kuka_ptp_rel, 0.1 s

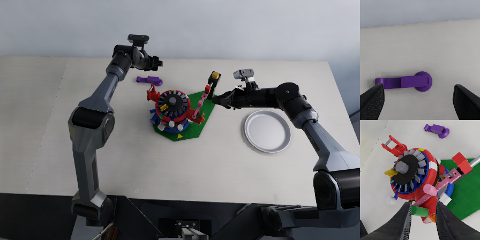R joints 4 94 -67 60 54 -46, 358 -88 245, 28 75 -60, 51 -65 -57, 26. L joints -11 129 -112 -4 47 -1, 565 190 162, 52 -14 -84, -14 -99 7, 72. Camera -17 24 871, 42 2 -91, 5 -100 0

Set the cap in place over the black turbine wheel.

R: PTP_REL {A1 -0.04, A2 0.02, A3 -0.11, A4 -0.06, A5 0.07, A6 0.08}
R: GRIP(26.1)
L: PTP_REL {A1 -0.76, A2 3.36, A3 -1.99, A4 2.96, A5 0.17, A6 -3.31}
L: GRIP(72.3)
